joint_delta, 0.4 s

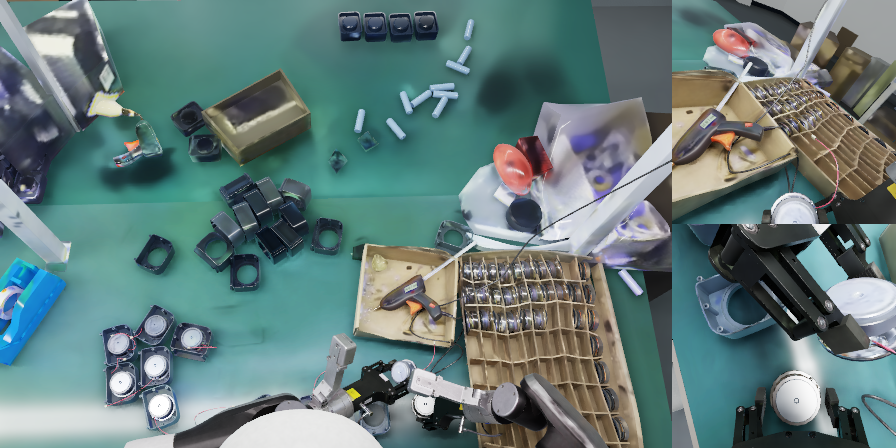R joints -46 72 13 -123 21 26 41, 249 -239 28, 16 48 -86, 95 -32 0, 58. L joints -26 23 77 -109 -65 14 25, 299 -175 99, 44 -81 -38, -68 -58 46, 45. Camera 76 -25 1269, 43 -3 -90, -3 -100 2

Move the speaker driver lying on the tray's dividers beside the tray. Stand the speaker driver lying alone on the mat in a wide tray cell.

R449475610462493536559499 L500494501505502500501485
